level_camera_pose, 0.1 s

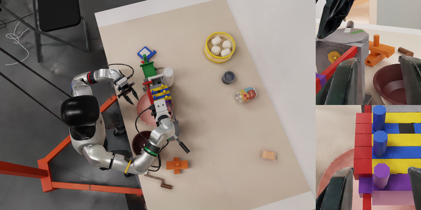R -3 1220 391, -25 55 80, 95 1 30, 36. L -110 1219 408, 60 -5 -80, -80 0 -60, 27. Camera 1413, 0 95 30, 100 0 0
R499805348475555580595501530036 L472805352560495420420500440027

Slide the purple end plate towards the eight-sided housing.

R500805349475556579595500530037 L472805352560495420420499440026
